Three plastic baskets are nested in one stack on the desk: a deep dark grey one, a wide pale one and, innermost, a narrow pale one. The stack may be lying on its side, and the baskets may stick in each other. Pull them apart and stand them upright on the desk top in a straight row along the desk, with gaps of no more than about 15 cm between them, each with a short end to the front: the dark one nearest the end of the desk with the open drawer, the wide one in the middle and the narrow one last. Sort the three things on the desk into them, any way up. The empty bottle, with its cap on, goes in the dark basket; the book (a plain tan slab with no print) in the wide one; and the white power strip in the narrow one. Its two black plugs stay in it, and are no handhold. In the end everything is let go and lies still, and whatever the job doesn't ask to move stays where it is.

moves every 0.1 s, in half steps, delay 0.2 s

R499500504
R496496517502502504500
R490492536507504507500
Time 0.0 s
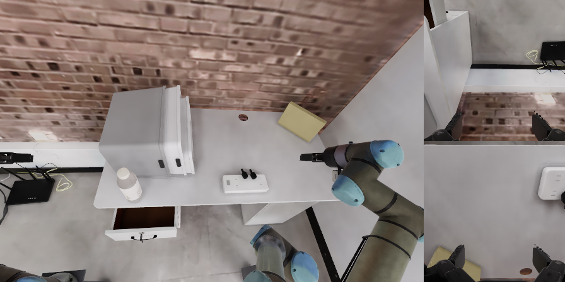C553 R624660353496587549400500493087 L357659330496587549401501490088

R483488555512504513500
R473486572514506516500
R461486586515506522500
R448484599517506526500
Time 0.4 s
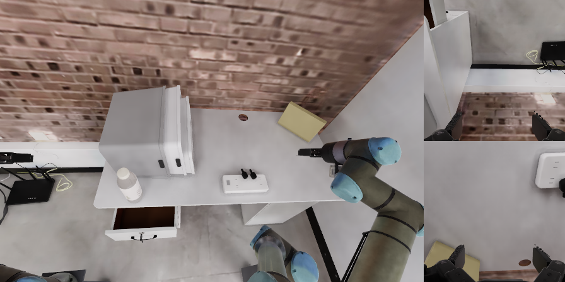C553 R622659360493585553400495495087 L357659330496587549401501490088

R435480607518504530500
R420480611518504534500
R401482610515504540500
R385484608514502545500
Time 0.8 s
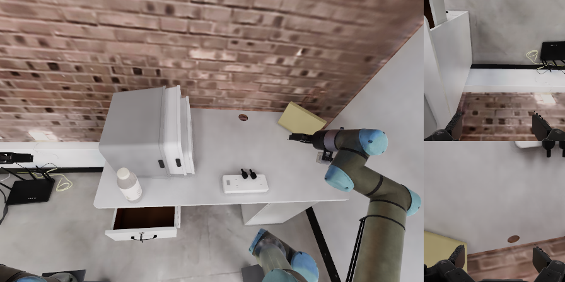C553 R613656378482576562402479497087 L357659330496587549401501490088

R370488599510498547500
R354490589508494549500
R340492575503490552500
R332498558499488553500
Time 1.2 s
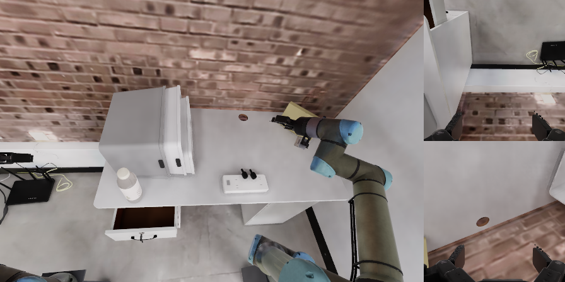C553 R592653396463563568411454495087 L357659330496587549401501490088

R326502541494486551500
R323508523492484549500
R323514507486480548500
R329516490484478544500
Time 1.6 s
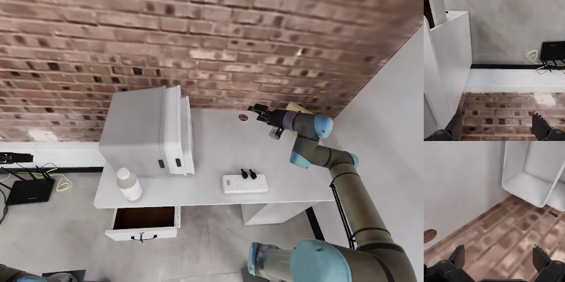C553 R562653406440548564431428490087 L357659330496587549401501490088

R339518474483478541500
R352520463483478537500
R367522457482478533500
R383524453481480527500
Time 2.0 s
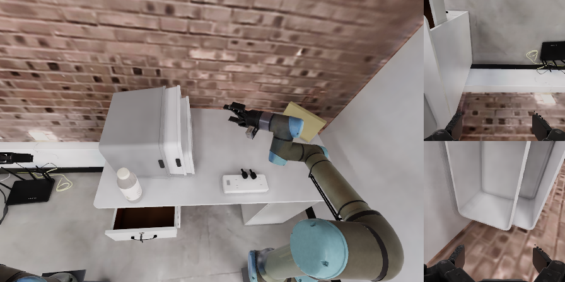C553 R531655404421534551455411490087 L357659330496587549401501490088

R401520454482482520500
R420518460486486516500
R444514469489488511500
R465510480493492509500
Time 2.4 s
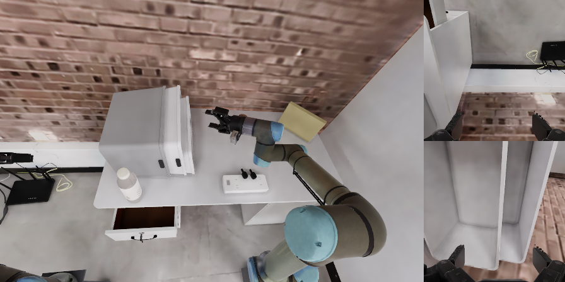C553 R511659396411526537471404496087 L357659330496587549401501490088

R485504490497496504500
R496502499
hold
hold
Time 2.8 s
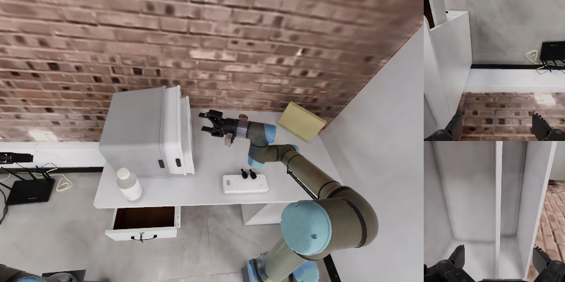C553 R505661393408522532476403498087 L357659330496587549401501490088

hold
R471508506
R415524517
R389530518
R425520512
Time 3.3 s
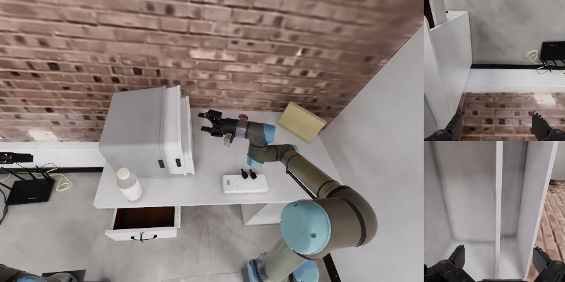C553 R502662393408522532476403498087 L357659330496587549401501490088

R476506503
hold
hold
hold
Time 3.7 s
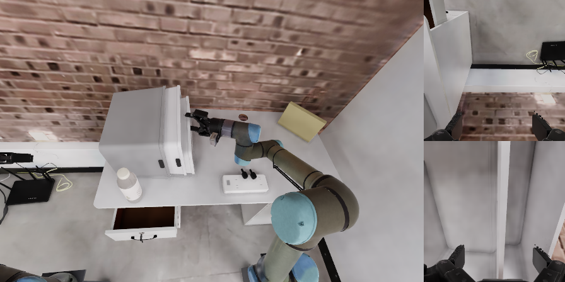C553 R490665395408522532476403498087 L357659330496587549401501490088

R500498500502500500460
R500500500502500500460
R500500500502500500460
R500500500500500500460
R500500500500500500460
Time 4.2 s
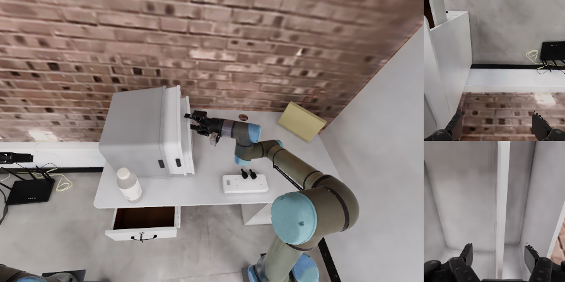C553 R491665395408522532476403497061 L357659330496587549401501490088

R500502500500500500460
R500500500500500500471
R500500500500500500486
R500502500498500500491
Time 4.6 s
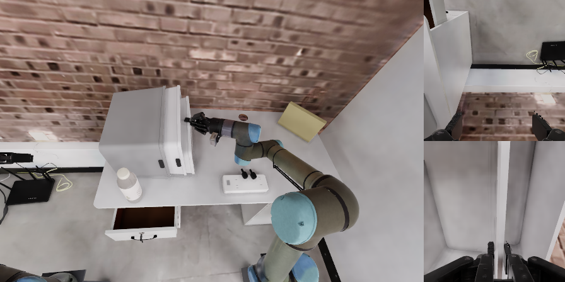C553 R491665395408522532476403497011 L357659330496587549401501490088

R500502500500500500491
R500502500500500500491
hold
hold
